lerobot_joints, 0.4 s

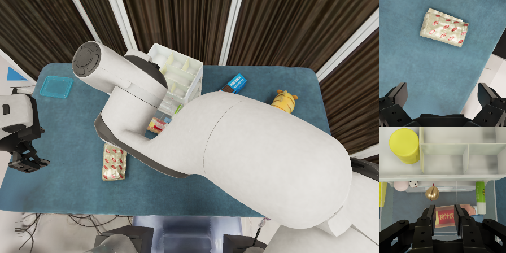R joints 16 20 30 -104 -35 123 41, 521 159 243, 31 -15 -94, -39 -92 2, 24. L joints 15 -43 9 -150 6 108 39, 298 395 337, 2 1 -100, -90 -44 -2, 85. Camera 186 -4 850, 37 4 -93, 8 -100 -1
{"right_j1.pos": 16.1, "right_j2.pos": 19.9, "right_j3.pos": 30.1, "right_j4.pos": -103.8, "right_j5.pos": -34.7, "right_j6.pos": 123.3, "right_j7.pos": 40.7, "right_grip.pos": 28, "left_j1.pos": 15.5, "left_j2.pos": -43.0, "left_j3.pos": 8.7, "left_j4.pos": -149.7, "left_j5.pos": 6.4, "left_j6.pos": 108.2, "left_j7.pos": 39.2, "left_grip.pos": 100}

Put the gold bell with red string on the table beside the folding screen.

{"right_j1.pos": 19.9, "right_j2.pos": 26.3, "right_j3.pos": 26.5, "right_j4.pos": -101.5, "right_j5.pos": -43.6, "right_j6.pos": 127.1, "right_j7.pos": 47.8, "right_grip.pos": 47, "left_j1.pos": 15.5, "left_j2.pos": -43.0, "left_j3.pos": 8.7, "left_j4.pos": -149.7, "left_j5.pos": 6.4, "left_j6.pos": 108.2, "left_j7.pos": 39.2, "left_grip.pos": 100}
